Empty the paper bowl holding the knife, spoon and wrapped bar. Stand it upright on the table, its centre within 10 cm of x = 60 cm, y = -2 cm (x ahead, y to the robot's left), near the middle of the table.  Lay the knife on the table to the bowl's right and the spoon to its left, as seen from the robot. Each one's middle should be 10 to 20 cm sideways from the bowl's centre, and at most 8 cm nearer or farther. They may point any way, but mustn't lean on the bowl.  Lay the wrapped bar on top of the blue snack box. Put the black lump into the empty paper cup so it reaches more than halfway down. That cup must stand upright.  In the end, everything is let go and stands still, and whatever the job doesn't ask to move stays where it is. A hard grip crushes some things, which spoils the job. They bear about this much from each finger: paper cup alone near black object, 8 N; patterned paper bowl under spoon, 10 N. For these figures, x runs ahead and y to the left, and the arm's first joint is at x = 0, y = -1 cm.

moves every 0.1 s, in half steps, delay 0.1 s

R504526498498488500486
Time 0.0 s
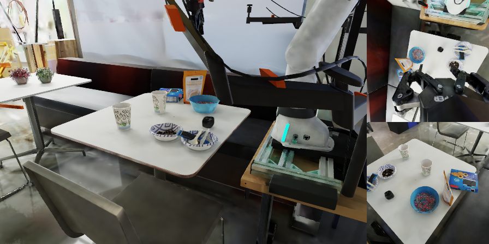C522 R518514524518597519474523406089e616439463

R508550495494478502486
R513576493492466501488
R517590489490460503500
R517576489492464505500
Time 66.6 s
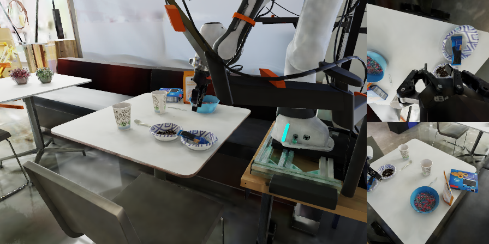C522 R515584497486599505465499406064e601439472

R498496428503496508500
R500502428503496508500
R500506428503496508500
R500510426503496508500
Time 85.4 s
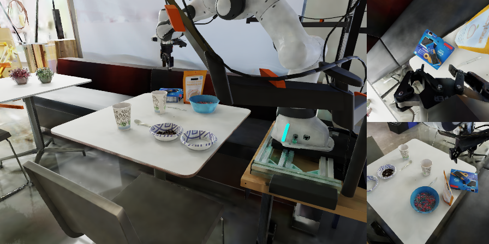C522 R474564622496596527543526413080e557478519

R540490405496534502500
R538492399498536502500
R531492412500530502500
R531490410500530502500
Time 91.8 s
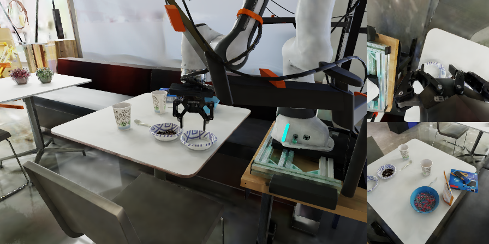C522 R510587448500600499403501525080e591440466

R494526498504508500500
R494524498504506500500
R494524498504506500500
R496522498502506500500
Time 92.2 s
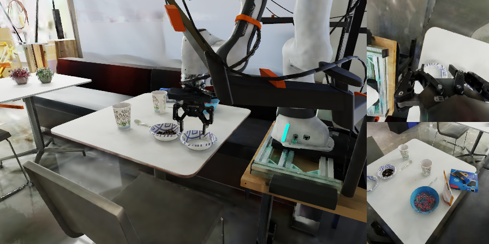C522 R510591448500600499404500529080e587441466

R496518498
R496512498
R494506496
R494504496
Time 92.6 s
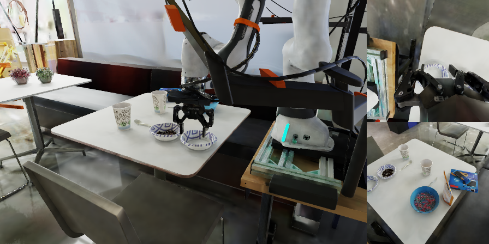C522 R510593448500600498405500531080e585442467

R494502496
R494502496
R494502498
R494500498
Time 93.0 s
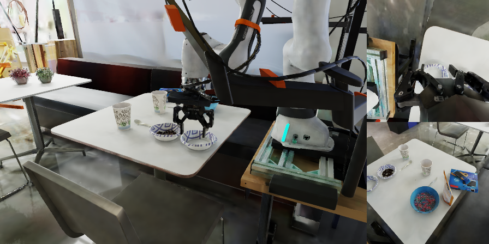C522 R510593448500600500405500531080e584442467

R496500500
hold
hold
hold
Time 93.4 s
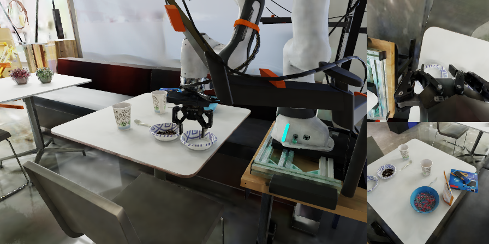C522 R509594448499600500405500531080e583442467

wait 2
R498528498502506498500
R494558496502512498500
R492562495500512498500
R490580495498510500500
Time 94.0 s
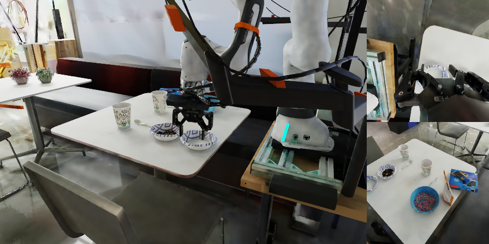C522 R509597447500600501406499534080e580443468

R488588497496508500500
R495576510498506500500
R501560518
R514536529498498502500
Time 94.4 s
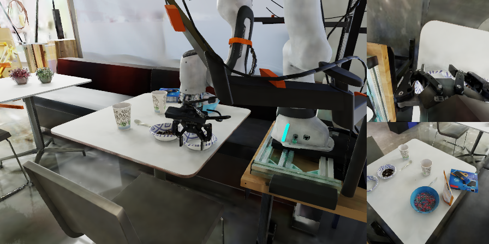C522 R509607449501600501407501537080e569448470

R525516538500494502500
R541504543500484504500
R552496550500474504500
R563492561500464504500
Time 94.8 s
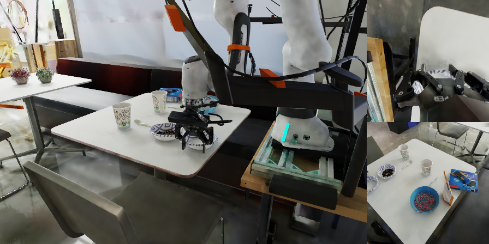C522 R512612453502600501406502535080e566450471

R570486574500456504500
R554484558500466504500
R553482562500462506500
R553482568500456506500
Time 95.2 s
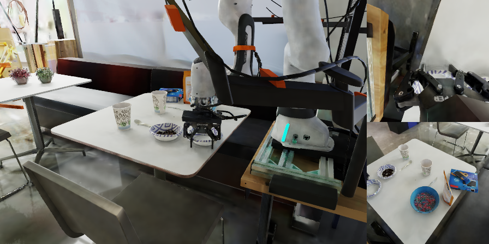C522 R520613462502600500402502518080e568449475

R544482556500464504500
R541484565500460504500
R538484573500454504500
R535484587500446506500
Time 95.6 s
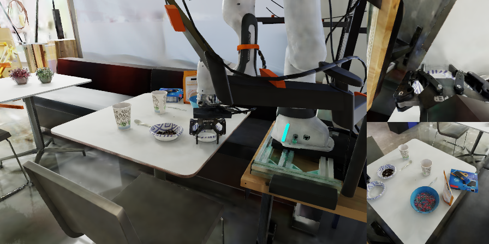C522 R526612470502600501400502499080e571447478

R533486597498444506500
R524486574500458506500
R514486573500460504500
R507486571500456504500
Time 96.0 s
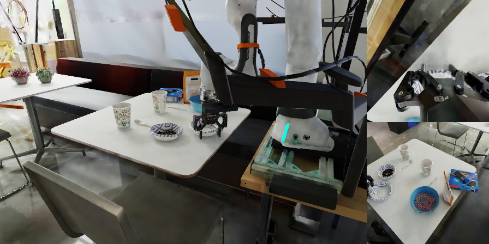C522 R529612484502600500403502476080e574447484

R501486562500462504500
R490488573500462502500
R482490579500462502500
R478492579500462500500
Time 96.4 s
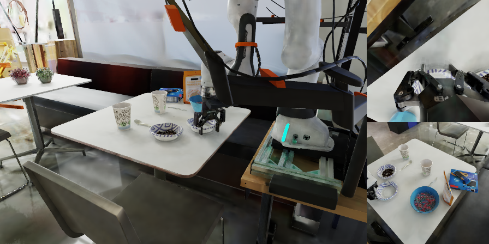C522 R529611494500600500409500458080e576447489

R468496580500464500500
R460502577500464498500
R454504573498464498500
R445506568498466498500e492524556
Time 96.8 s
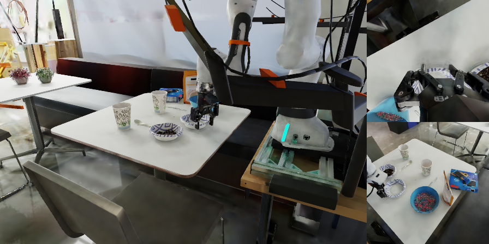C522 R524610507499600502418500442080e578448494

R439506565496466498500
R437508563496468498500
R431508561496466498500
R430510555496468500500
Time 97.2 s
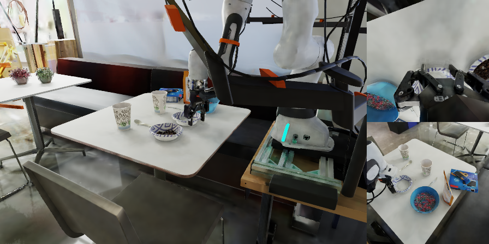C522 R515609517500600501428501431080e577451501

R432510545496470500500
R445510534498476498500
R454510525498480498500
R461508517498484498500
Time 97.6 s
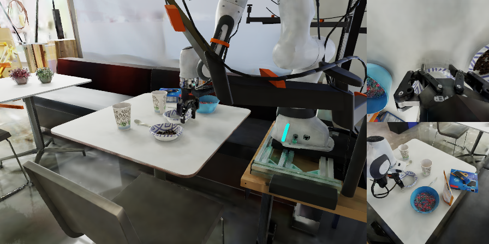C522 R505610525499600501437500423080e575455507

R467506513498486498500
R473504510498488498500
R477504508498490498500
R481504507498490498500
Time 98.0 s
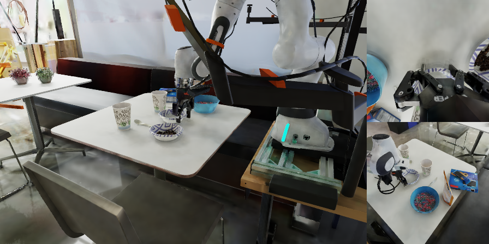C522 R500610527499600501440500420080e573457510

R483504507498490498500
R484504505498490498500
R486504503498492498500
R490504501500492498500
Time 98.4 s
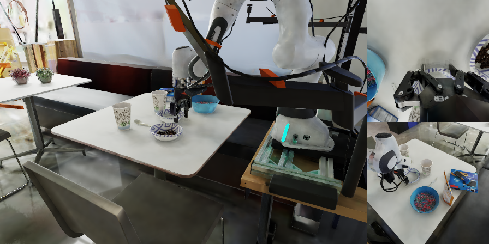C522 R497610529499600500442500419080e572459511

R496504498500492498500
R500504496500492498500
R502502496500494498500
R502502496500494498500
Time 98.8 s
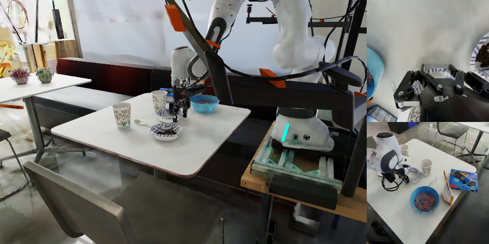C522 R496610529499600500442500419080e572459512

R502502496500494498500
R502502496500494498500
hold
hold
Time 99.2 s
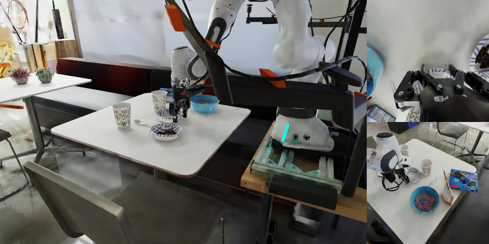C522 R496611529499600500444500417080e572459512

hold
hold
hold
hold
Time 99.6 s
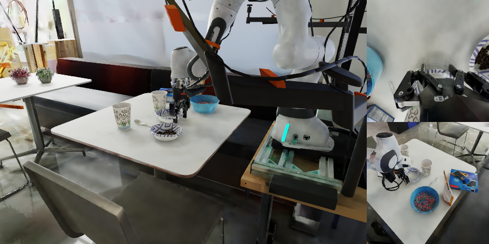C522 R496611528500600500445500417080e572459511

hold
hold
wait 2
R509472493498502500509
R519444485498502500509
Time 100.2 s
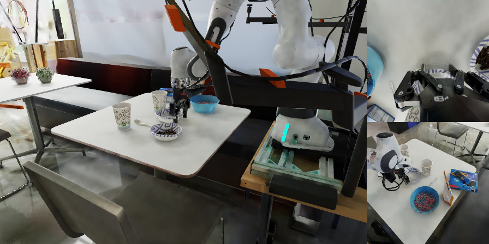C522 R496611529500600500445500417081e572459511

R523400484500500500507
R531366484
R537358489
R543364493506500496500
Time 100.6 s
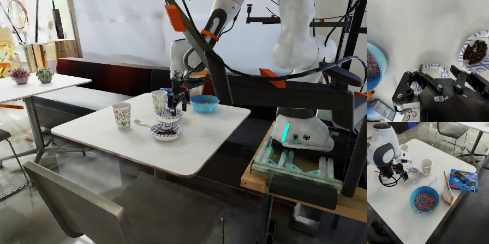C522 R495599527499600497444497417089e577454506

R542410495506500496500
R540450497506500496500
R534482499
R528498498
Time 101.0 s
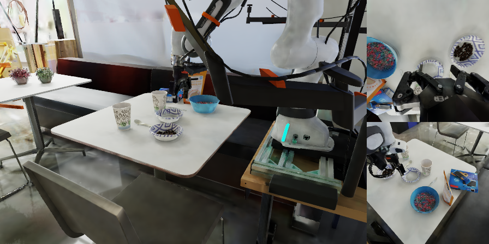C522 R497585526499600500444499417089e583446494

R522500500
R518500501
R514496501
R508496501
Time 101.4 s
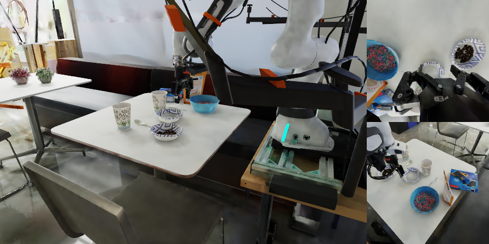C522 R500586526500600500444500417089e584445493

R504494500
R500496500
hold
hold
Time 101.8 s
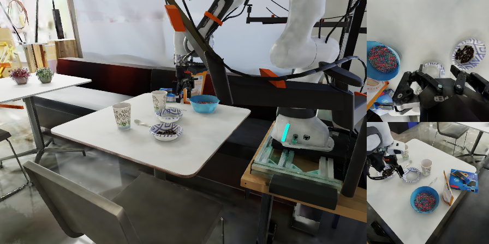C522 R501585526500600500444501417089e585445492

hold
hold
hold
hold
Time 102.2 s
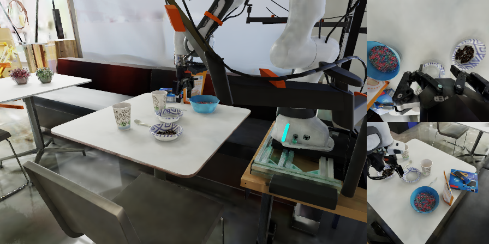C522 R501585526500600501444501417089e585444491

hold
hold
hold
hold
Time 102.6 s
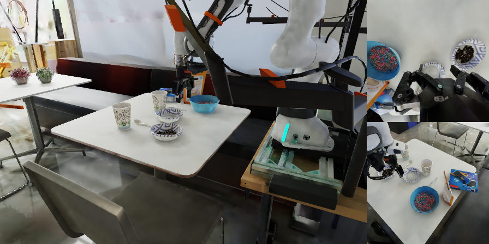C522 R501585526500600501444501417089e585444491

hold
hold
hold
hold
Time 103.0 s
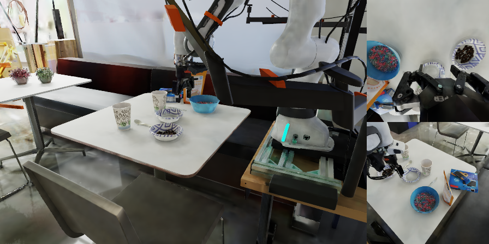C522 R500585526500600501444501417089e585444491

hold
hold
hold
hold
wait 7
done
